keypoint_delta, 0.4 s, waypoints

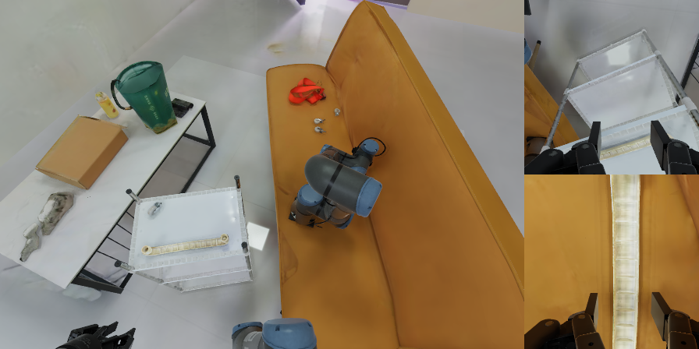R 481 1180 706, -2 100 8, 93 5 -37, 48. L -350 726 -14, 9 94 33, -96 0 27, 45. Camera 1231, 0 85 52, 100 0 0

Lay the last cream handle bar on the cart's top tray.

R505537509495501484495500484 L500500500504500499496500501
